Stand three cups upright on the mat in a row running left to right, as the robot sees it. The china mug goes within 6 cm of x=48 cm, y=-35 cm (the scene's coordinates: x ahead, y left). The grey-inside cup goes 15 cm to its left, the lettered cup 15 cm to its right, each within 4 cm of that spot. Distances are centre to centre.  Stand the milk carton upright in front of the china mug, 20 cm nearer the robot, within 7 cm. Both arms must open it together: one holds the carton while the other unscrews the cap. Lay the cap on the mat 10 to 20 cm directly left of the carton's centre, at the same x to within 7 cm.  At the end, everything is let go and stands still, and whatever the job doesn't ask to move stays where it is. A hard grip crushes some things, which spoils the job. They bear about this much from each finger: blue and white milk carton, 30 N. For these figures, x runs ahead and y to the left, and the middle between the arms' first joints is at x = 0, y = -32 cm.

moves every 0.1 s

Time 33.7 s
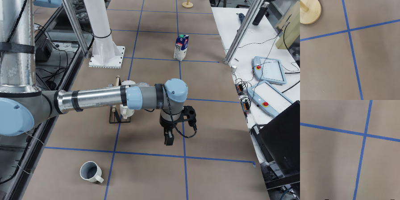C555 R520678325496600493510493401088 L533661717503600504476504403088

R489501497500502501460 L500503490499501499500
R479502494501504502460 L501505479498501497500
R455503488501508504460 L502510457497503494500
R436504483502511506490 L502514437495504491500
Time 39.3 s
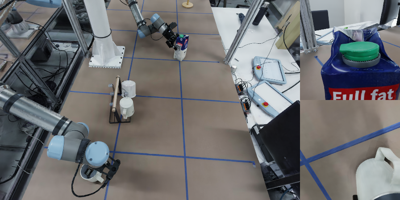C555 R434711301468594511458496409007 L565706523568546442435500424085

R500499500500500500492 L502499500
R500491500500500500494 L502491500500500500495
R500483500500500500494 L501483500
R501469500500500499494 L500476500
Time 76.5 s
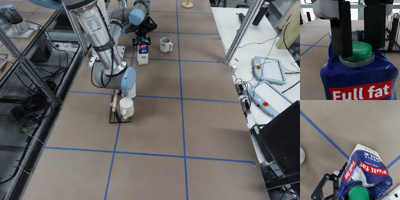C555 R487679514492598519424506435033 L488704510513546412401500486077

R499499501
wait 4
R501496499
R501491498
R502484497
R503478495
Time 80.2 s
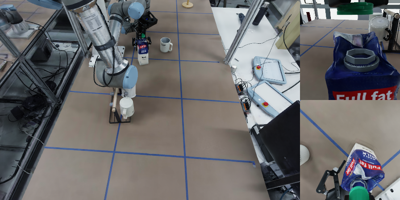C555 R487670513492598519424506435033 L488704510513546412401500486088

R502498510 L493488540
R504497520499499499490 L490483555
R507497542497498498490 L493478570
R510498560495497498490 L498473582
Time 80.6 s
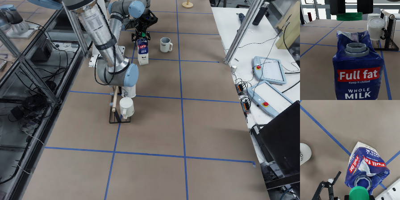C555 R488670517492598518424506435033 L486701522512546412401500486088

R511513575493496497490 L509468591
R512526584492496496490 L520465598500499500500
R511548581491496496490 L532462599
R510564575491495496490 L542461600500498500500
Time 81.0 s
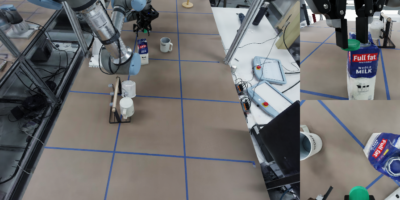C555 R490674533494599512426504433033 L488694542513546412401500486088

R509580561491495496490 L551460597500497500500
R508591549491495496490 L557460595
R507597535492496496490 L563460593
R506600525493496496490 L566461590500497500500
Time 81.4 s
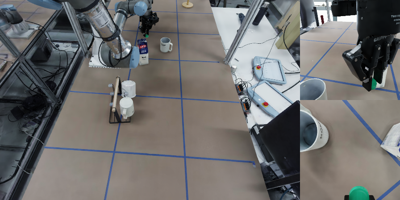C555 R493697548498600504429501429033 L503684568515546412401500484088

R504592516495497497490 L566463586
R503584510497498498490 L564466582
R502567506 L553472568501498500500
R501552503 L543477555
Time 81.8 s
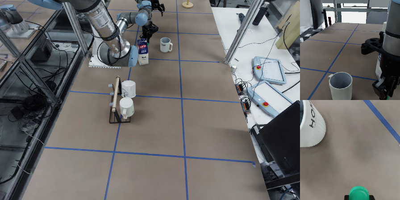C555 R494718551500600500431500428033 L518676587516546413402500482088

R501539502 L529485537
R500530502 L518490523
R500520501 L510494512
R500512501 L505497506
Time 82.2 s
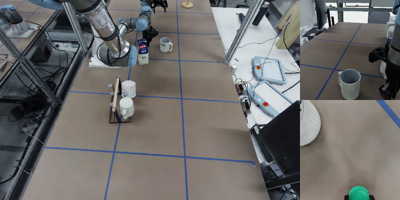C555 R494726551500600500431500428033 L523673594517547413402500481088

R500506501 L503498503
R500503501 L501499501
hold
hold
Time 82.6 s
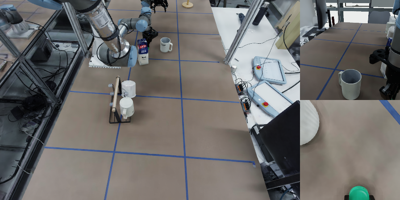C555 R494727551500600500431500428033 L523673594517547413402500481088

hold
hold
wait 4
R500499500500500500518
R500499500500500500518
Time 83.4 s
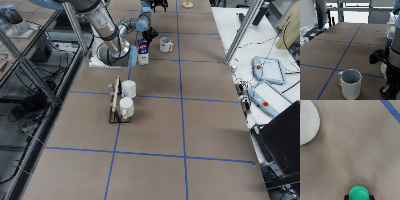C555 R494727551500600500431500428033 L523673594517547413402500481088

R500499500500500500518
R500500500500500500518
R500500500500500500512
hold
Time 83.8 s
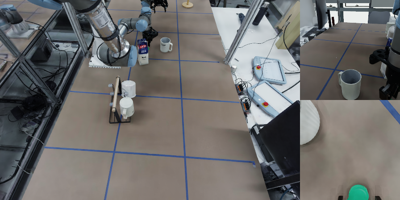C555 R494727551500600500431500428050 L523673594517547413402500481088

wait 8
R500489500
R500479500
R500456500
R501437500
R504419496500500500475
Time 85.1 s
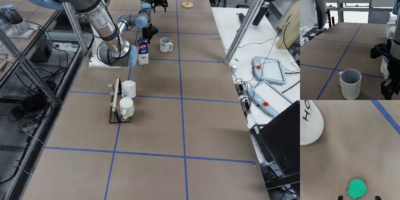C555 R493719551500600500431500428050 L523673594517547413402500481088

R506407493500500500475
R509401481499500503475
R512398470499500506490
R511402453496501516490
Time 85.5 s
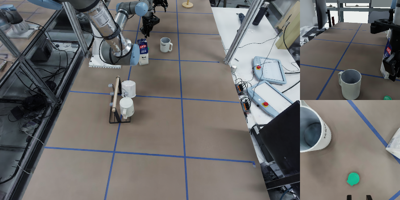C555 R495696548498600499431498428025 L523673594517547413402500481088

R510407440494502525500
R506417425491504534500
R503425415489506540500
R498436406487508540500
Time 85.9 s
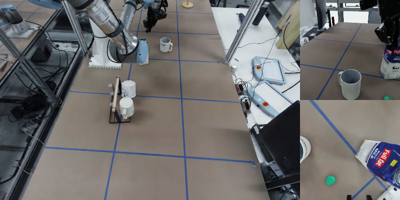C555 R497676531473596492433475430025 L523673594517547413402500481088

R494445400485509538500
R490456396484510532500
R487466393483510526500
R482478390481509518500
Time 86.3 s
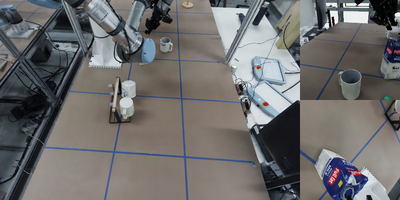C555 R495665506447583482439448440025 L523673594517547413402500481088

R479487387480508511500
R474497387479505503500
R470504387478502496500
R465514390477499488500
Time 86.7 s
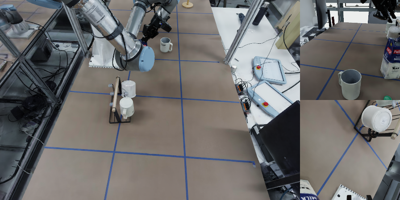C555 R490663480442576471439436453025 L523673594517547413402500481088

R460521393476496482500
R453531400476491474500
R448538405475487469500
R443544419476482463500
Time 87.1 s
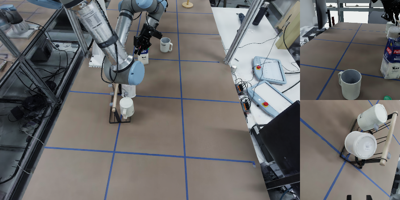C555 R479670455459578452430440462025 L523673594517547413402500481088

R440549431477478459500
R441549449480475459500
R442548463483473459500
R452540477487475466500
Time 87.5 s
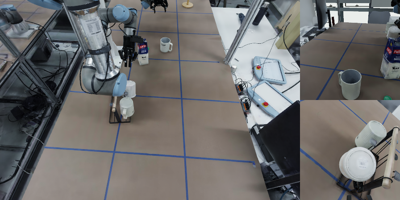C555 R464683441496574433421457457025 L523673594517547413402500481088

R460532486490479472500
R473521493494485481500
R484513496496491488500
R491507498498495493500
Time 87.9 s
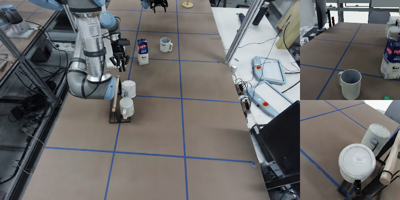C555 R457689439519568430420469448025 L523673594517547413402500481088

R496503498499497497500
R498501498
R499501498
hold
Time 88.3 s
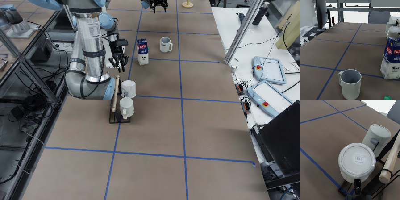C555 R456689438522567430421470447025 L523673594517547413402500481088

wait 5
R502508492
R504516484501500500500
R506525474
R509532467
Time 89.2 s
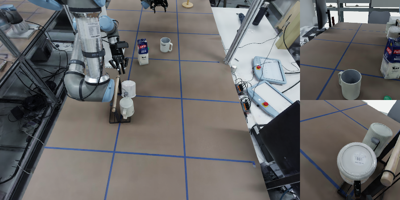C555 R457692435522568430421470446025 L523673594517547413402500481088

R509532467
R509530469
R507523476
R505516483
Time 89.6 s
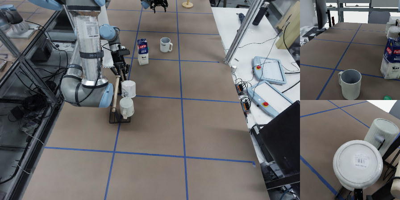C555 R459699428522568430421470446025 L523673594517547413402500481088

R504510489
R502506494
R502503496501500499475
R501502498501500499475
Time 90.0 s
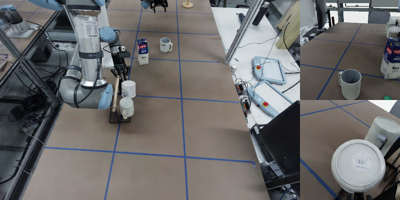C555 R459701426522568430421471446025 L523673594517547413402500481088

R501501499500500499475
hold
R500500500500500500488
R500500500500500500490
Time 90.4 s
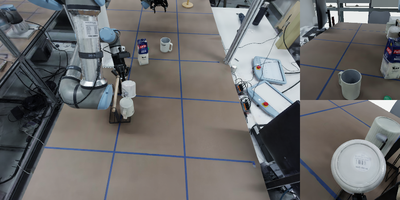C555 R460701426523568431421471446010 L523673594517547413402500481088

R500500500500500500490
R500500500500500500490
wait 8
R501491501
R502483502
R503471502
R504462504
R505457504
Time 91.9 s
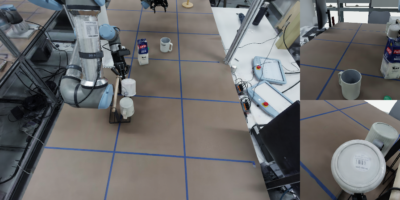C555 R460696426523568430421471446010 L523673594517547413402500481088

R506453504
R510450504
R513447503
R517444502
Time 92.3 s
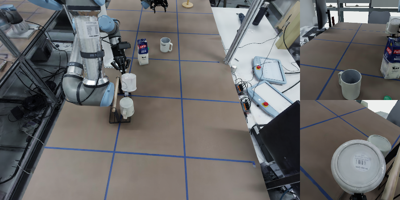C555 R462684427522568430421471446010 L523673594517547413402500481088

R521441502
R520447501
R518454501
R513468500
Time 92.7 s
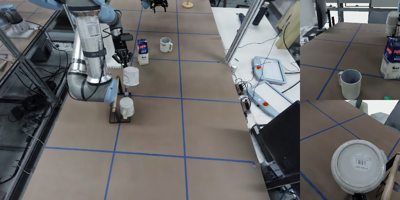C555 R466672427522568430421471446010 L523673594517547413402500481088

R508480500
R505489500
R502494501
R501497501
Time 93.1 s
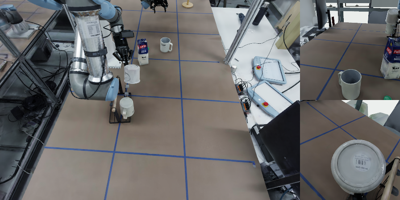C555 R468668427522568430421471446010 L523673594517547413402500481088

R501498501
hold
hold
hold
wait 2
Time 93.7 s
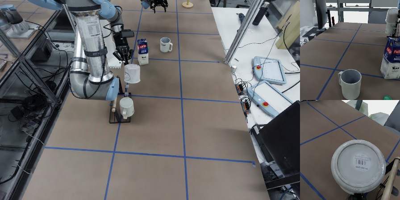C555 R468668427522568431421471446010 L523673594517547413402500481088

R505499504506500500490 L502496491499499502460
R511497508512499500490 L504493482498499504460
R523492516524498500490 L508485462497498508460
R532488523535498501490 L510478445495497511490
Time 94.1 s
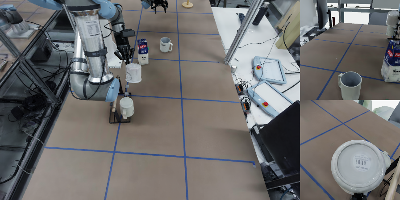C555 R471667429523575438421477443010 L524671590516546413402497480072

R538483529542497500490 L513471428494496515460
R542479533547496500490 L515466416492495517472
R542476534548496500490 L516462408492495519485
R541474534547495499490 L516460404491495520489
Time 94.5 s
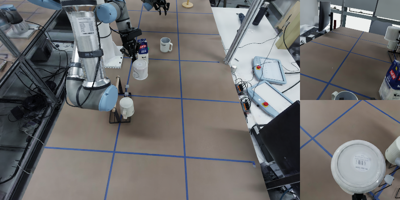C555 R479664436523591465422495438010 L528665575514543411404485477043

R540473533546495499490 L517459401491495520494
R538473532545495498490 L517459400491494520500
R537473531544495498490 L518460400491494520500
R537474530544495498490 L518460400491494520500
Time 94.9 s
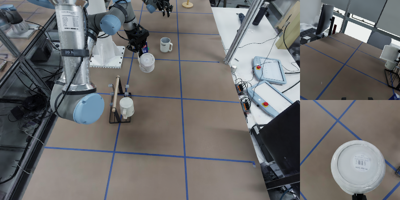C555 R490657445524597507424523439010 L533654548511538408410465475037

R536473529544495498490 L518460400491494520500
R536473528544494498490 L518460400491494520500
R535473527543495497490 L517462406491495519500
R535473525543495497490 L516464411492495518500
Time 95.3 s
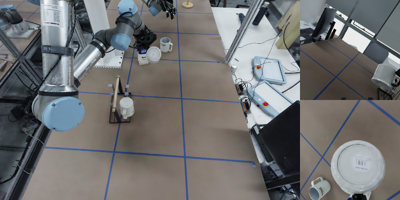C555 R499651454525587543427546449010 L537645525510533406418449474037

R534474524542495497490 L513470427493496515500
R533474524542496497490 L510476442495497512500
R533474524542496497490 L506484461497498508500
R533473525542496497490 L504490476498499505500
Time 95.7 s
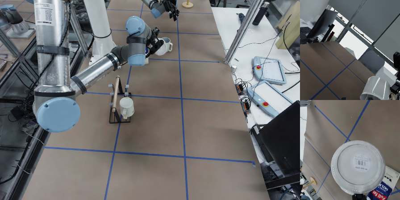C555 R508645460525566571430563466010 L540639510509529405425440474037

R535472526544496497490 L502495487499499503500
R536471526545496497490 L501497493
R538470527547496497490 L500499496
R540469526548497497490 L500499497
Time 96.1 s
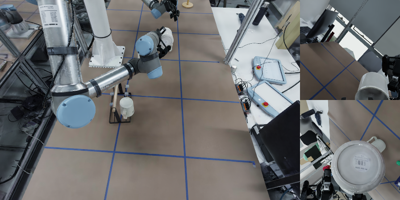C555 R517638467525535591433573490010 L541638508510529405426438474037

R534473522542497498490 L499500498
R528478519535498499490
R518486512524498500490
R511492508515499500490
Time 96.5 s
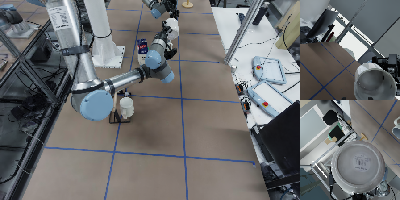C555 R524632472523505597434574512010 L540638508510529405426438474037

R505496504508499500490
R502499502504500500490
hold
hold
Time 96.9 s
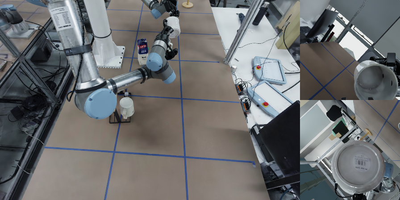C555 R525631472523500597434574515010 L540638508510529405426438474037

hold
hold
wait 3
L502502491
L502504481
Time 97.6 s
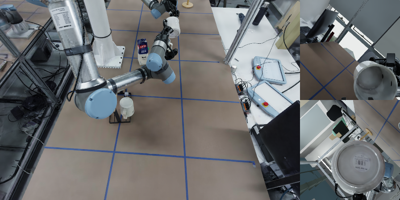C555 R525632473523500597434573516010 L540638507510529405426438474037

L504509464
L505512449
L505513446
L505513448
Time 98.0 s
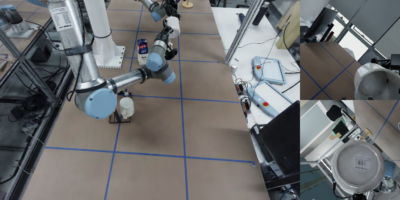C555 R525632473523500597434573515010 L542641498510529405426438474037

L504511455
L503510462
L502507473
L501504482
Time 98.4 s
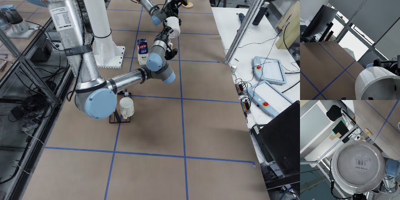C555 R525632473523500597434573515010 L543643489510529405426438474037

L500502490499500499464
L500501494499500499464
L500500497500500499464
L500500497
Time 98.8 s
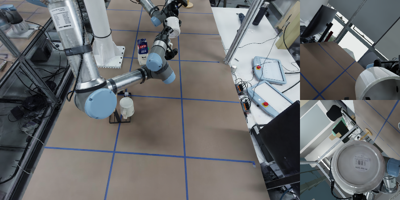C555 R525631473523500597434573515010 L543644487510529405426438474028

L500499498500500500473
L500500499500500500486
L500500499500500500494
L500500500500500500494
L500500500500500500494
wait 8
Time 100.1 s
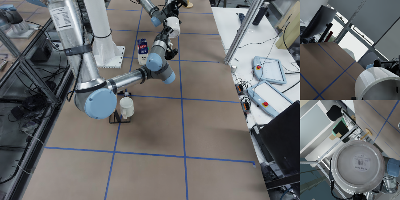C555 R525631472523500597434573516010 L543644487510529405425439474007

R500500501500499500530
R500500501500499500530
R500500501500499500530
R500500501500500501530
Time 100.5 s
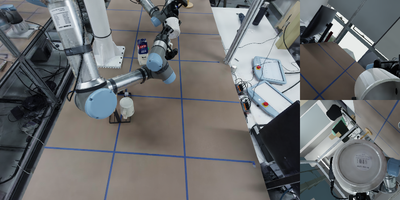C555 R525631473523500597434574515028 L543644486510529405425439474006

R500500501500500501519
R500501500500500501505
hold
hold
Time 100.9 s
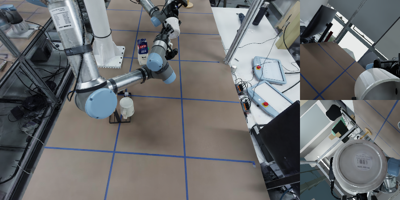C555 R525631473523500597433573515040 L543644486510529405425439474006

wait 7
R498500493
R497500486
R494500475
R492499465
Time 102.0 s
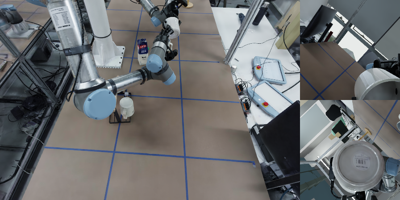C555 R525632470522500597433573515040 L543644487510529405425439474006

R492499464
R492499467
R494499476
R496499484
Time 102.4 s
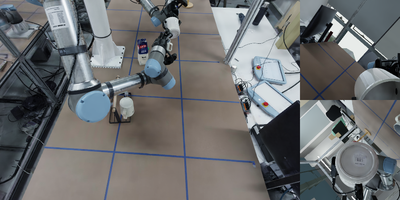C555 R523632462522500597433573515040 L543644487510529405425439474006

R498498491
R499498495
R500499498
hold
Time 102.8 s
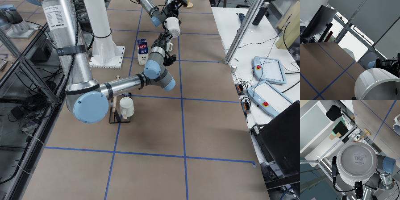C555 R522631460522500597433573515040 L543644487510529405425439474006

hold
hold
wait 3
R495504494496501497540 L500509505506501500495
R490509485491502494540 L500518510511503499495
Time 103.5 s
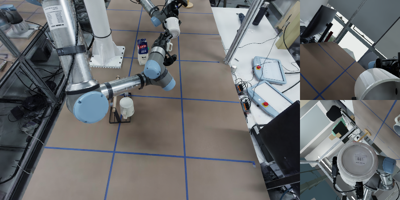C555 R522632460523501597434574515040 L543644487510530405425439473006

R478519468481503488540 L501537521523505499495
R469527453473503484540 L502552530533508498495
R462534440464500478534 L502564538540510498495
R457538433458496475520 L502571543545511498495
